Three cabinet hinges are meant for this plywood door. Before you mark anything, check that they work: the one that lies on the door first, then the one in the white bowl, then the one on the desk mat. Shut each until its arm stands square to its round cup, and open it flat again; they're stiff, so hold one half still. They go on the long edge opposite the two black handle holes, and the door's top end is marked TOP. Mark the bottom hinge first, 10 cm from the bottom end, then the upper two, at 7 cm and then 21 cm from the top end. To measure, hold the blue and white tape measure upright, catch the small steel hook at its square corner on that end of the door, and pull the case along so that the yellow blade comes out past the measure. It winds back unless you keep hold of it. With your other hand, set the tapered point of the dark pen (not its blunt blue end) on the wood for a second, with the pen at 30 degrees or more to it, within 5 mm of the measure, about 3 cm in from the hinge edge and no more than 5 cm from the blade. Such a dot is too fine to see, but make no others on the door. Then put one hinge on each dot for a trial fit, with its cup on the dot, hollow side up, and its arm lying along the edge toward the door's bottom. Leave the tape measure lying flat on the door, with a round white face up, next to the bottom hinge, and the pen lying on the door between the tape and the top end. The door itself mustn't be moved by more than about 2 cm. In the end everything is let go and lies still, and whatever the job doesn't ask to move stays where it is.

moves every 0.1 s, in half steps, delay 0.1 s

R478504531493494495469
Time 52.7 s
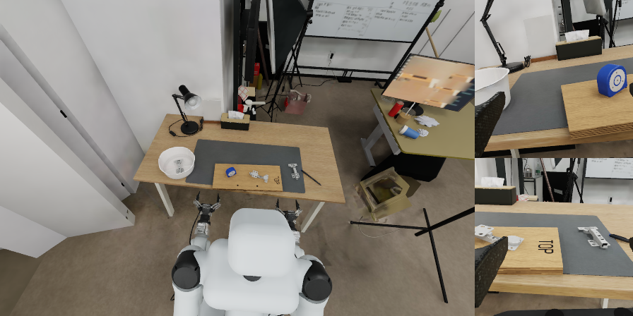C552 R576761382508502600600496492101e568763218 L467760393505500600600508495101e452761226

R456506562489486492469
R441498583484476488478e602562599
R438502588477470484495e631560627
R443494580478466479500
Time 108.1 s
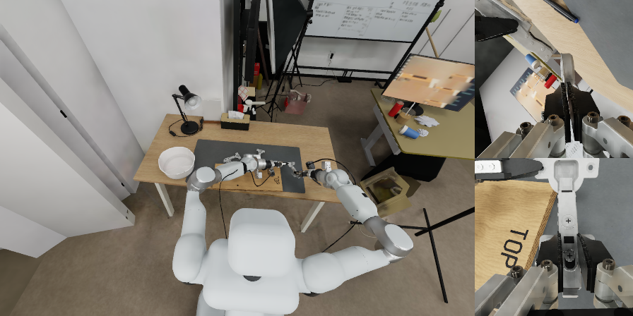C552 R600770431458570558591532528016e650701298 L591765445592529526461565565002e460701371

L501498491544516514499
L500500490543514516499e496490499
L501502488543514516499e493494500
L500500490541514514499
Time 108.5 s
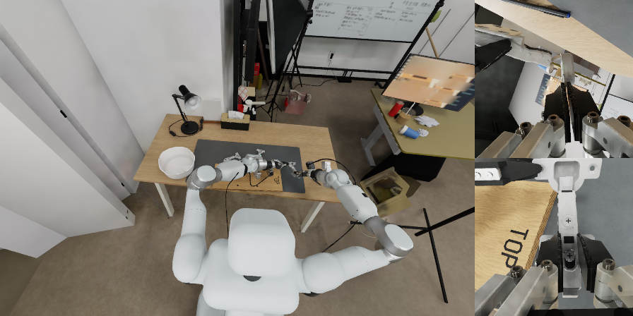C552 R600770431458570558591532528016e650701298 L592764444592530525464536586002e461698372

L500502490541514514499
L500504490537512514499
L500506490532512513499e496498499
L499506494519506508499e493506500
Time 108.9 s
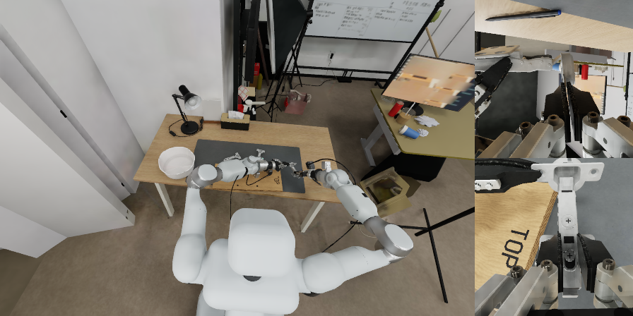C552 R599770431458570558591532528016e650701298 L593763442592532525472506596003e461695372

L499506494
L499506494
L499506494
L499506494
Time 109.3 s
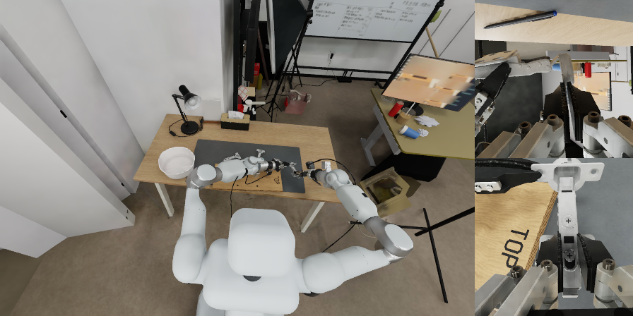C552 R599770431458570558591532528016e650701298 L593763442591531526471505596003e460696372

L499506494
L498504496
L500504497
L500504497
L500504497
L500504497
L500504497
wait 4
L499502502483496496499
L499502504470490491499
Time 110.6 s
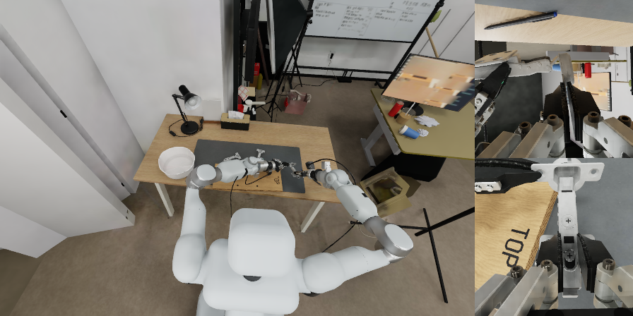C552 R599770430458570557591532528016e650701298 L593764442591532525470510595003e460697371

R502496504 L498500510462486488499
R500496503 L496500512456484486499e484544498
R500496503 L495500514457484484499e483550496
R502496504 L497500515456484483499
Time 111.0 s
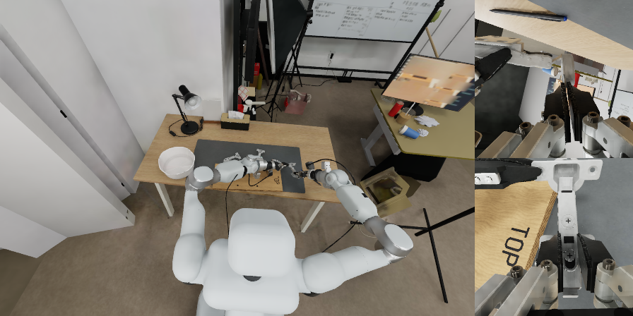C552 R599770430457570557590532528016e650701298 L592765443592531525463540584002e457702371

R502496504 L498502513454484485499
R500498503 L498500513454482485499
L496502512456482483499
L498502510456484483499e493544493
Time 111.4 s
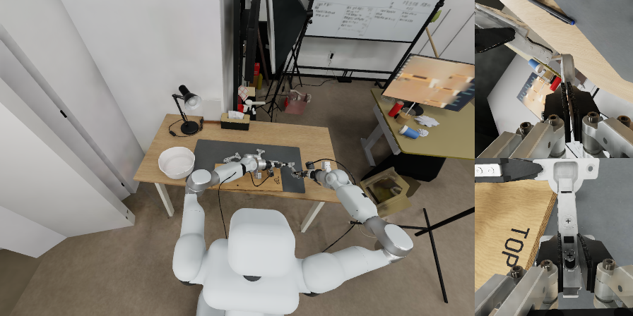C552 R599770431457570557591532528016e650701298 L591766445592530526460569561002e456710370

L496504509454484485499e494546491
L496504509454482485499
L497504508454482485499
L498506506456484483499
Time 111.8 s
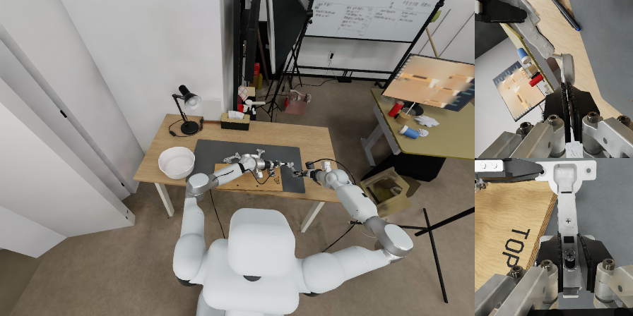C552 R599770431457570558590532528016e650701298 L590768445592530527463588529002e455717369

L498506506457484484499
L498508506454484485499
L498508503454484485499
L498508503456484486499
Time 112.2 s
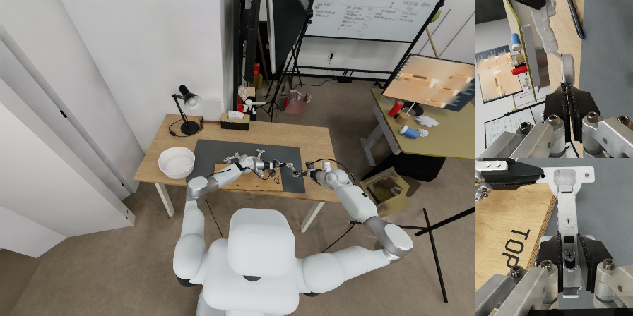C552 R599770431458570558591532528016e650701298 L589770445592528527472596494002e455723367

L499508502459486488499
L499506502464486489499
L499504504480492493499
L499498504
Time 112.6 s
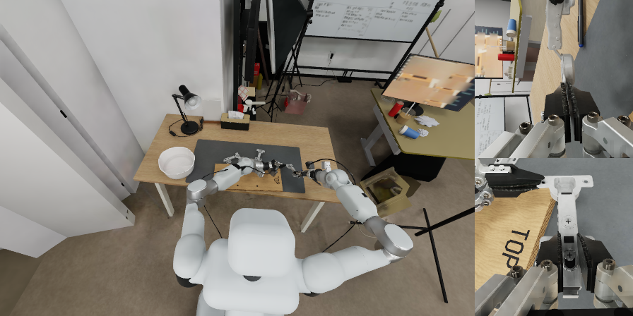C552 R599770431458570558591532528016e650701298 L589772445592529528480593470002e455726366

L499496504
L501496506
L501496506
L501496506
L499496504
L499496504
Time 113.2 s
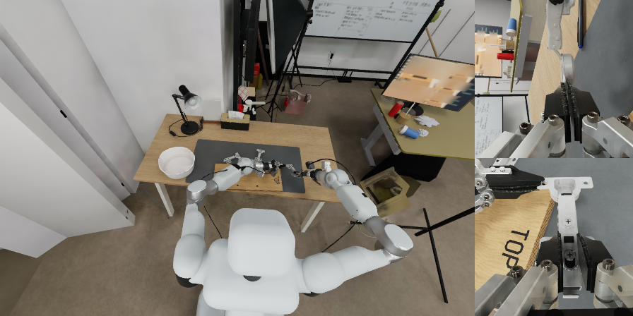C552 R599769431458570558591532528016e650701298 L589772445592529528480593469002e454727366

L499496504
L500496503
L500496503
L500498503
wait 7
L499498502500500500519
L497498500500500500519
L481494496502500501515
L464490489
R501502498501506498490e502484497 L451484483
